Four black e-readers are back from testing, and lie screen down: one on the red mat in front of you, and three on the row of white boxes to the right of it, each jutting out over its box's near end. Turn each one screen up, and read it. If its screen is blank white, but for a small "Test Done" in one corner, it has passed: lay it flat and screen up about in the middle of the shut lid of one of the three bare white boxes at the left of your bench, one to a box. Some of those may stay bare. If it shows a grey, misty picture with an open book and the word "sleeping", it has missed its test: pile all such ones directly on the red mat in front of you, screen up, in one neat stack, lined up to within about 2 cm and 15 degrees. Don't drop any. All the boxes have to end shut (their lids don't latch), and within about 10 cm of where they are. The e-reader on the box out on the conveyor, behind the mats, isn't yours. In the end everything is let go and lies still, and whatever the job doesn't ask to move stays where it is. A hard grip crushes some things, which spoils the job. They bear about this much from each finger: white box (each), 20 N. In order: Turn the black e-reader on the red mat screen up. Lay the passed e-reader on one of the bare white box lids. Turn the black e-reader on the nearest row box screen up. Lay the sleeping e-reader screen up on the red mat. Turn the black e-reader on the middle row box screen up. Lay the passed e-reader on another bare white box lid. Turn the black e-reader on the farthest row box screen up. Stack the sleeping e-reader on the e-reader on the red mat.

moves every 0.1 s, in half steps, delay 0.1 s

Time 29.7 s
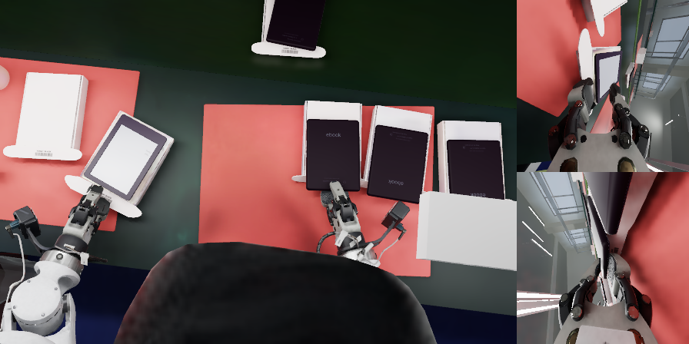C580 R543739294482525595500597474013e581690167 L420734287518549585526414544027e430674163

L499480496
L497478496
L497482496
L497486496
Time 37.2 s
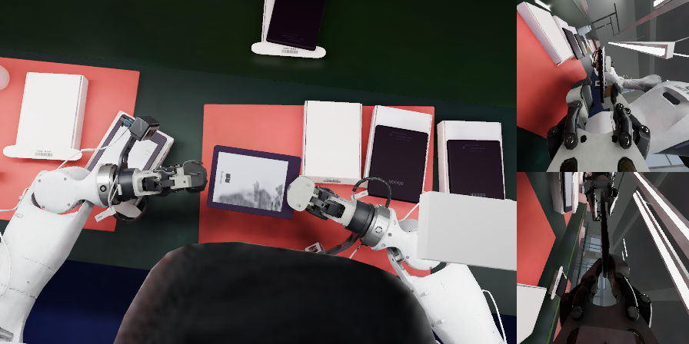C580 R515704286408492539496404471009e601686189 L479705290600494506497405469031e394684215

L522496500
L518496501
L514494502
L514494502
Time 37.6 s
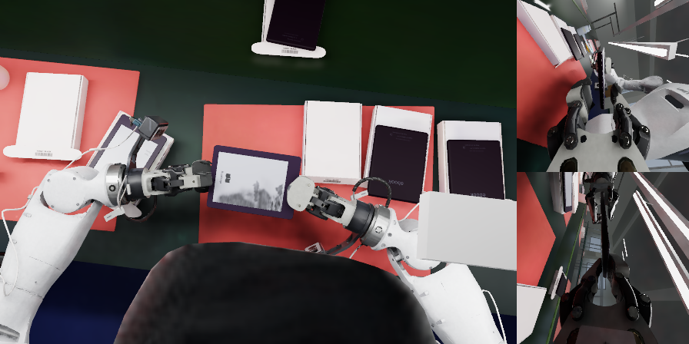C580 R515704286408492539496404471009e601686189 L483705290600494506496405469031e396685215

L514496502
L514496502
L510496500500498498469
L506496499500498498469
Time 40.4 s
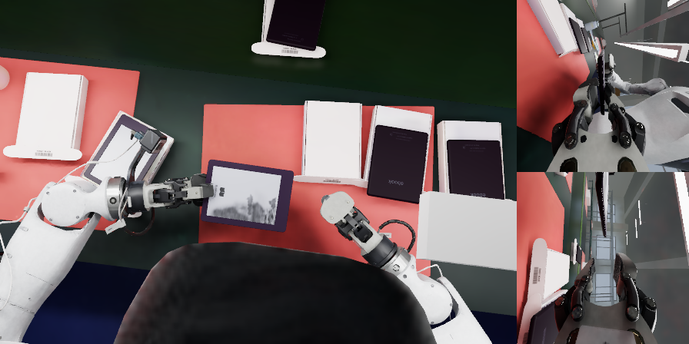C580 R534710282432491573498401486034e602677170 L483709284600504509505403477009e393683209

R525518490488534512500 L509516478494496511492
R527520491488536512500 L509516478492496512492
R529520491490536512500e468498465 L508516476492498512492
R537520490488534510500e475494470 L509518478494498511492
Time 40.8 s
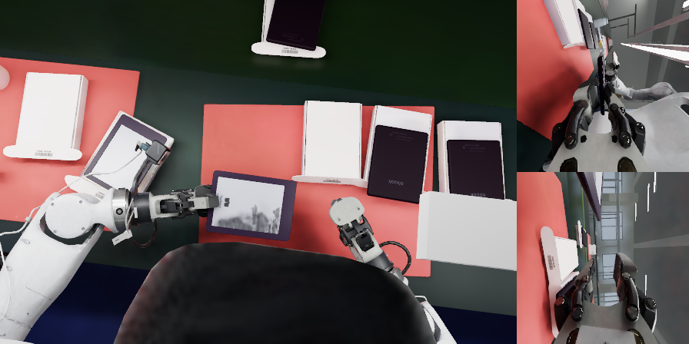C580 R539713281451492587502400493034e596677161 L484712280599511510513403482009e392681205

R537522488486532511500 L510520476494498511492
R547522488483534507500 L510522476492498512492
R555522487478532504500 L510522476491496510492
R564520485474526500500e513466480 L509522478493496509492
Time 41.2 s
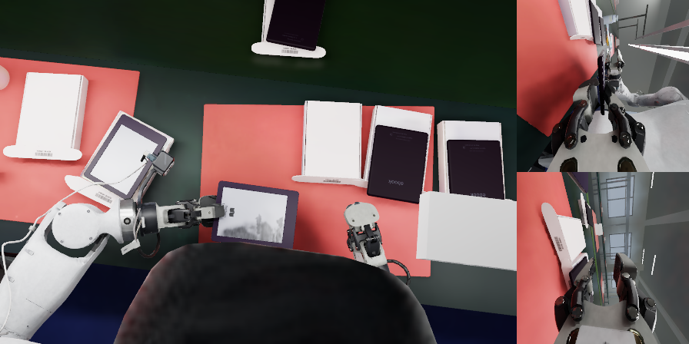C580 R549718279478501597508400503034e590675155 L486717276597521512522403488009e391679202

R568520485471520497500e532458487 L509524480493498509492
R543510491481508495500 L506516489
R541510491481506497500 L505518491
R549518490477508496500 L503524493498498502492
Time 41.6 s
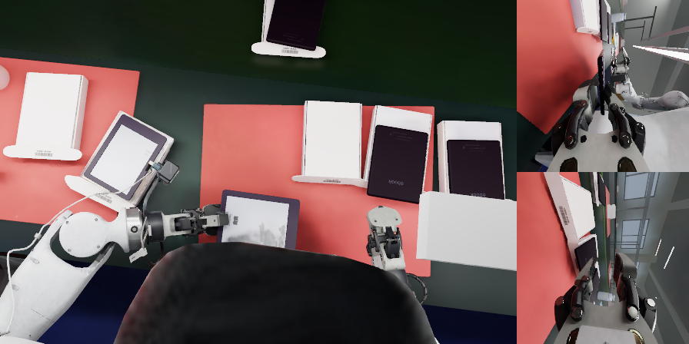C580 R561721277490518598508402519034e593669152 L488721272596526512527404491009e391679200

R547514490479508495500 L503526493497498505492
R531518493485506496500 L503520493
R519524495491502497500 L501516496498500502492
R513526496494502499500 L501514496
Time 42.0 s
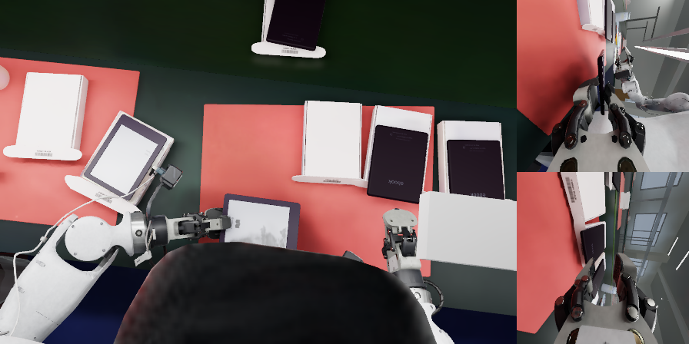C580 R569725275496531595507405531034e596665151 L489725271595528512529405493009e392680199

R512522498494502499500 L500512498
R510516498 L500508500498498500492
R508514499 L500506502
R506512499496500501500 L500506500
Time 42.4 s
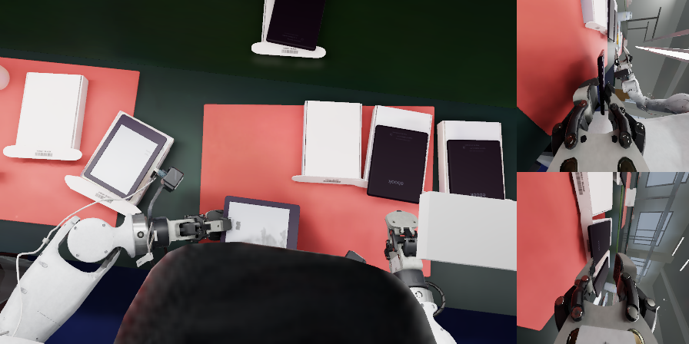C580 R571729274497534594506406534034e596666151 L489727270595529512530405494009e392680199

R506512499 L500508498
R506510499498500498500 L500508500500500502492
R506512499 L500506500
R502508500
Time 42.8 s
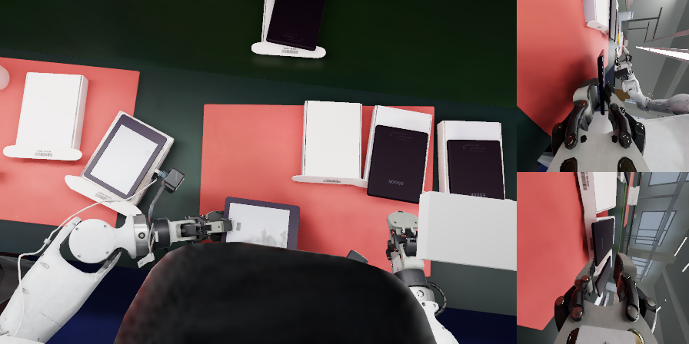C580 R572731274498536593506407536034e596666152 L489728270595529512530405494009e392680199

hold
hold
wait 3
R500504502 L500514500
R501510504502500500500 L500528500
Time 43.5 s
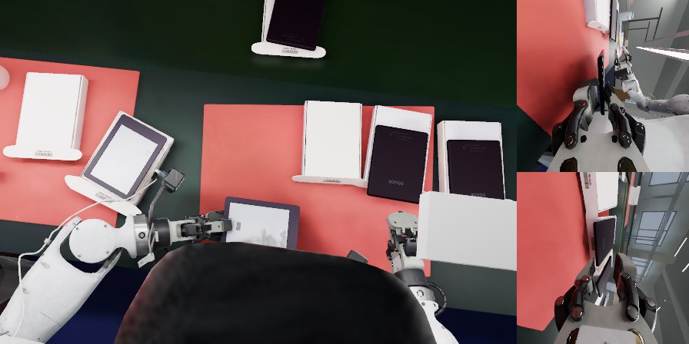C580 R572732274497536593506407536034e596667152 L489729270595530513531405494009e393680199

R501514508506502499500 L500546500
R501516508506502499500 L500558500
R502520510506500499500 L500544500
R502522512508500499500 L500524500
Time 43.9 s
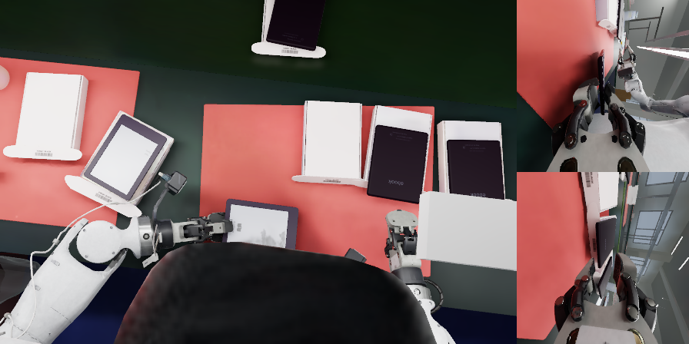C580 R573735276498532595506406533034e595670153 L489737270595530513531405494009e395683200

R503522516508500499500 L500508500500500502514
R501518518506500499500 L500504500499500504507
R504514522506500499500 L498508500500500512510
R504514522506502499500 L494518499503500518500
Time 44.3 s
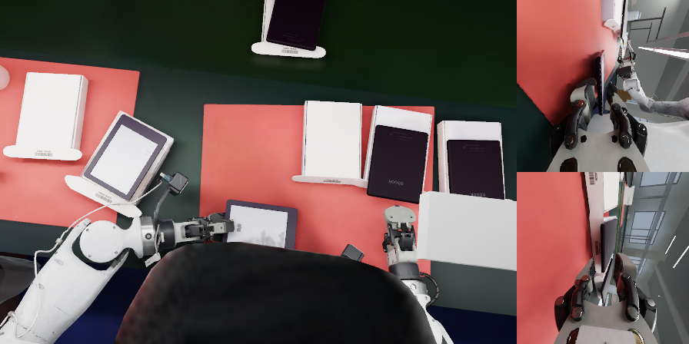C580 R573739279498528596505404528034e593675156 L489740270594532513533406494017e396683201

R506512523 L489522498503500520507
R504508524 L489526498502502522505
R504504526 L491524497501502520505
R504502526 L494520499503500516500
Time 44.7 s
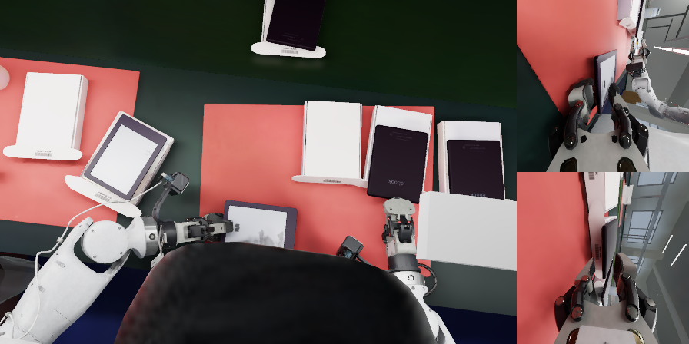C580 R574741283499526597504403526034e591679159 L487745270588545513546412492025e395682201

R505502528e508512521 L486510500501500508500
R507502527e508512523 L480502499
R505502515502498500466 L470502501
R503500506502500500466 L466502502
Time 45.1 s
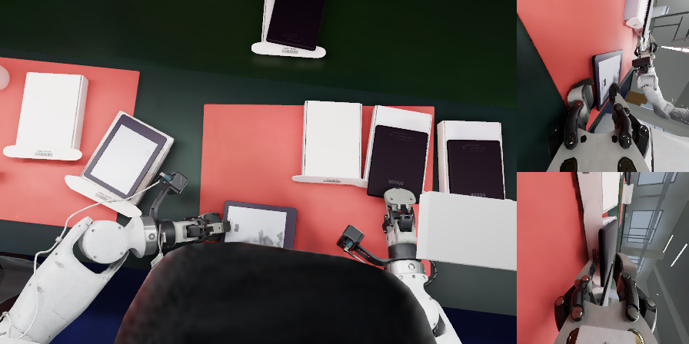C580 R575741288499525597504403525028e592681163 L485746271586549514550414491027e393681201

R500502500498500500479 L464492502
R500502500498500500488 L466484502
R502504498498500500488 L480486501
R502504498498500500488 L490484500
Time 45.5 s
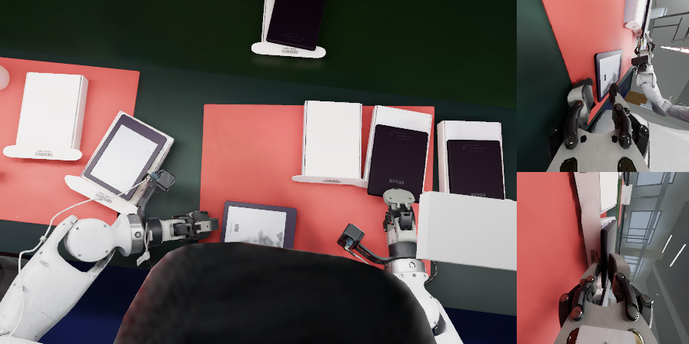C580 R575741289499525597504403525013e592681163 L479744272586549514550414492027e390679201

L495480497
L496480499
L495484497
L495486497
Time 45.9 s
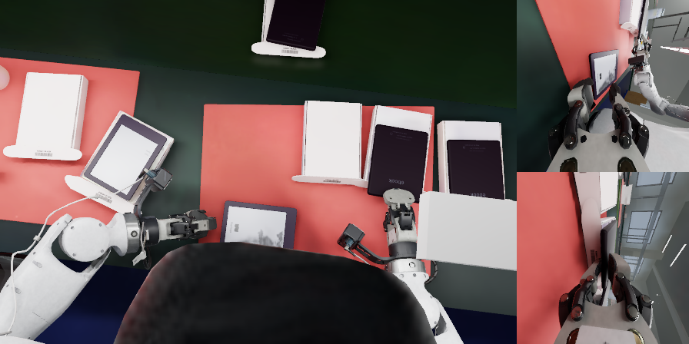C580 R575741289499525597504403525013e592681163 L478740272586549514550414492027e389677200

L495488497
L496490499
L496490499
L496490499
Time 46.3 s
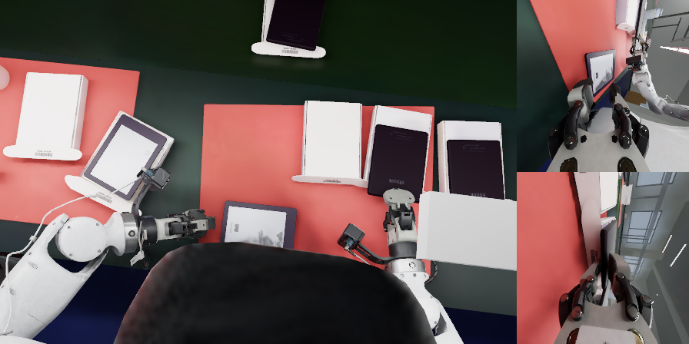C580 R575741289498525597504403525013e592681163 L478737272586549514550414492027e388676200

L495494497
L495500497
L497502496
hold
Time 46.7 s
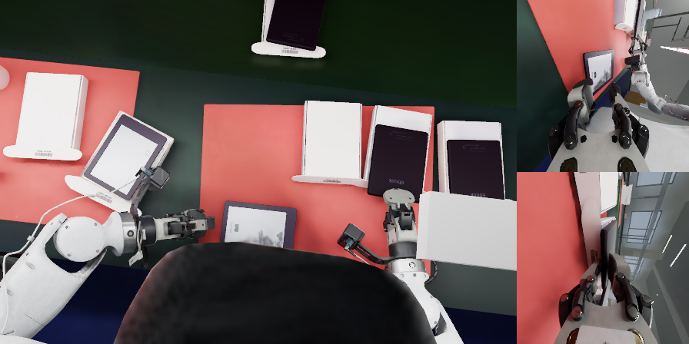C580 R575741289498525597504403525013e592681163 L478736272586549514550414492027e387676200

hold
L498502498
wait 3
R500478498 L500488502
R500454498 L501474506
R485438507505498505490 L501468508
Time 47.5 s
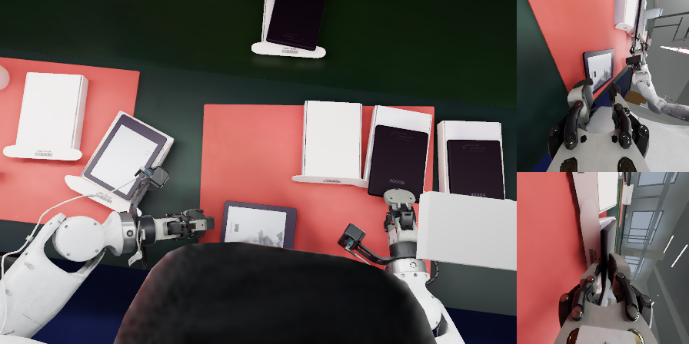C580 R575739289499526596504404526012e593680162 L478734272586550513551414492027e387675200

R468434515508494511490 L499472506
R463438518508492511492 L499476506502500498500
R456440526511492514492 L499474508503502495500
R446446529511490518492 L500470510503504493500
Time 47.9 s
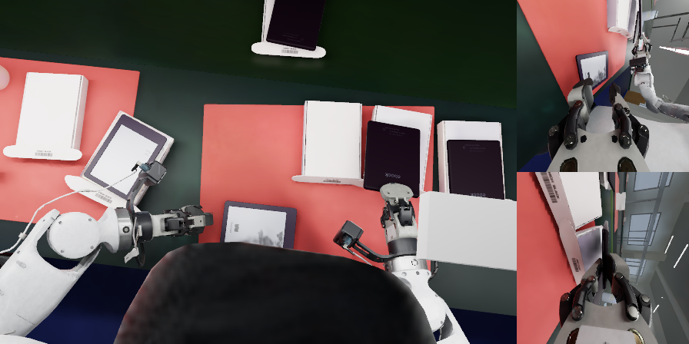C580 R569728291493524597510404524009e595678162 L478729273586549514550414491027e385674200

R438450531511490518492 L498468514503502493500
R439452533511490518492 L499470516505502493500
R437452533512488522492 L500472514505502491500
R439452533510488523492 L498474514505502491500
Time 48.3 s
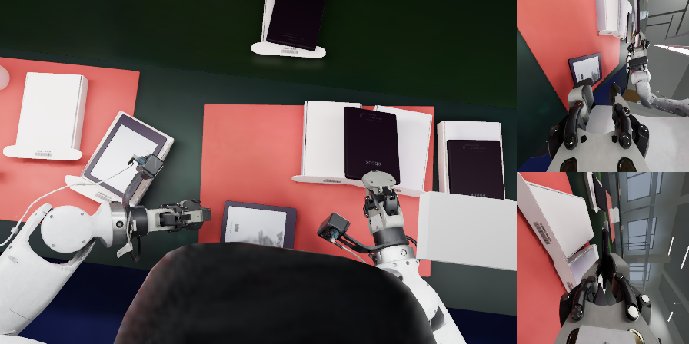C580 R557721296483517597522405521009e593682165 L478723275589544513545412489027e385673201

R440454532510488521492 L496482515505502491505
R439452535510488521492 L496486515505504491505
R441454534508488521492 L496488515502502489500
R465468522493498558492 L495486517504502487500
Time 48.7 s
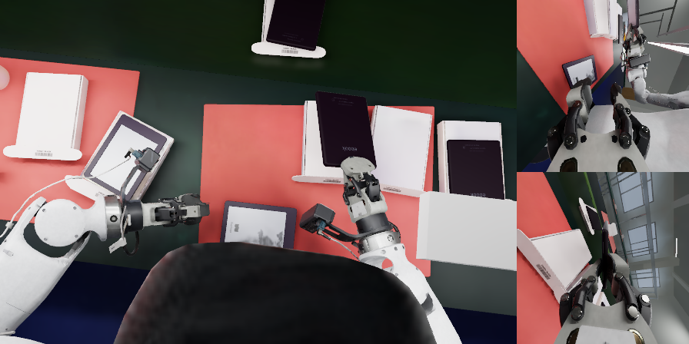C580 R546715301474511596532408520009e591686169 L477719277592538512540409485031e385674202

R489480510479506593492 L495484517506504487500
R505488503471510604492 L495484519506504487500
R507490503471512604492 L497484521506502487500
R507488503471512604492 L497486519504502487500
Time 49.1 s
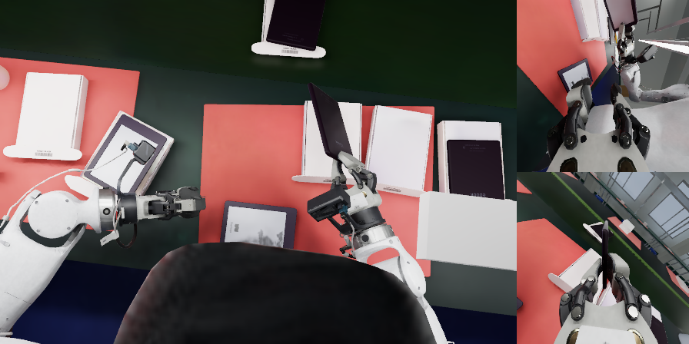C580 R540712303469508595582453531009e582690169 L476716280595528510530406481031e386676205

R507488505471512604492 L499486516504502487500
R509490505470512602492 L496486515504502487500
R507492503468512603492 L498486514504502487500
R507494503468512603492 L498488514504502489500
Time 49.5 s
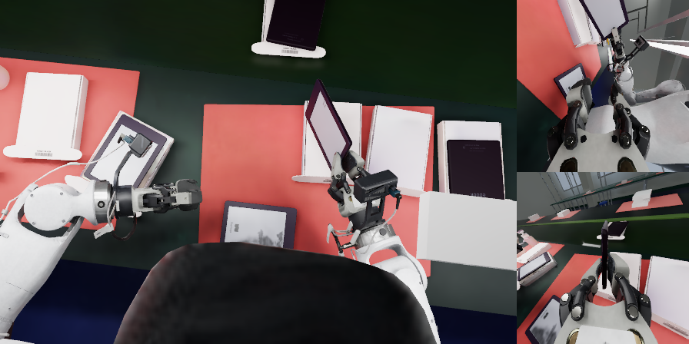C580 R540710303470508595591532527009e570692166 L476712283598519509521405477031e387678207

R507492503469512605492 L498488514504502489500
R507494503469510605492 L498490512504502489500
R507496503468510603492 L498490512502502489500
R497494496483498558492 L500490512502502489500
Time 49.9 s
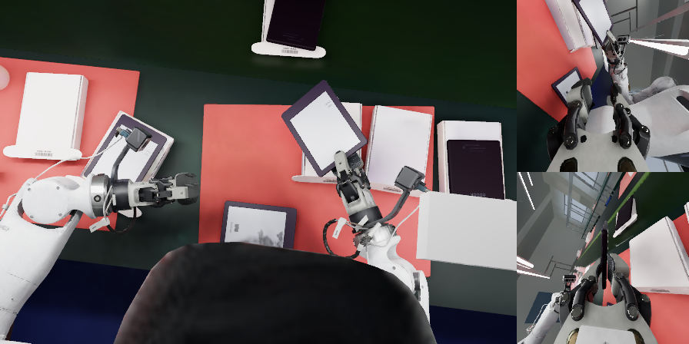C580 R541709303470508595542591506009e560693165 L475710286599512507513404474031e389679210

R486492490498486514492 L500490512502502489500
R475492482504474499492 L500490510503502491500
R466488477506466501492 L500492510503502491500
R466486477506464501492 L500492510503500491500
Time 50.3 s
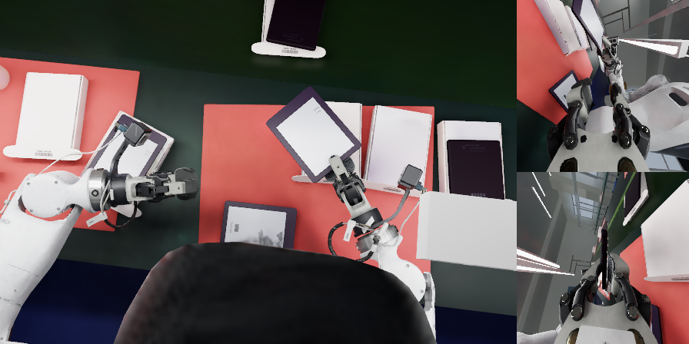C580 R536708300457505590525597507009e561694166 L475708288600505506506404472031e390681212

R468488477506464499492 L500492510503500493500
R466486477508464501492 L499492508503502493500
R466488477506464501492 L499494508501502494500
R462488476506462501492 L501496506501500494500
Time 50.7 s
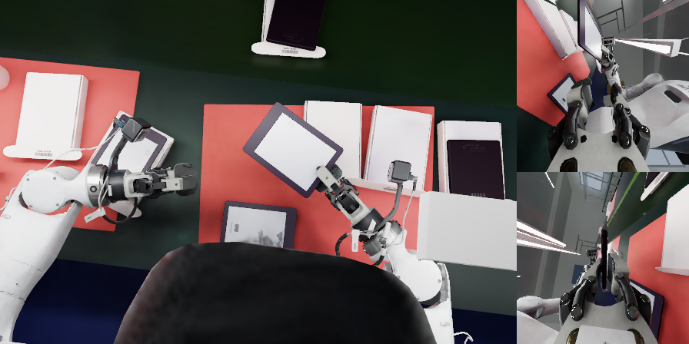C580 R529706294435500576520596517009e570694169 L474706289600500505502404471031e391682214

R462486476507462503492 L501494506501500494500
R466488479505466503492 L501494506e490492516
R471490485504472501492 L501496506501500496500e487490516
R476490488504476501492
